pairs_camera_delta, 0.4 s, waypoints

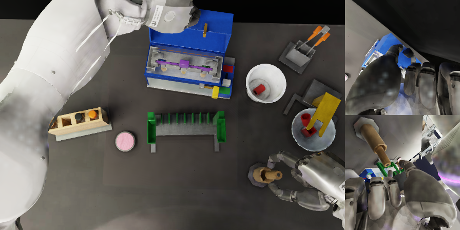R 223 134 720, -66 12 74, -1 99 -17, 31, tips -54 -66 200, -50 -105 199, -29 -70 100, -9 -76 95, 9 -85 85. L 13 -238 707, 18 -53 83, 98 10 -15, 38, tips -49 73 195, -46 120 196, -23 78 97, -4 79 90, 17 85 83. Camera 866, -1 -16 -99

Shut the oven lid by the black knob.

R: position x=-1 y=+0 z=+0 rotation rx=+0.0 ry=+0.1 rz=+0.4 grip=+2 thumb thumb_x=+0 thumb_y=+0 thumb_z=+0 index index_x=+0 index_y=+0 index_z=+0 little little_x=+0 little_y=+0 little_z=+0 | L: position x=+2 y=+2 z=+0 rotation rx=-0.5 ry=+0.3 rz=+0.4 grip=-27 thumb thumb_x=+4 thumb_y=+9 thumb_z=-3 index index_x=+4 index_y=-11 index_z=-3 middle middle_x=+0 middle_y=+0 middle_z=+0 ring ring_x=+0 ring_y=+0 ring_z=+0
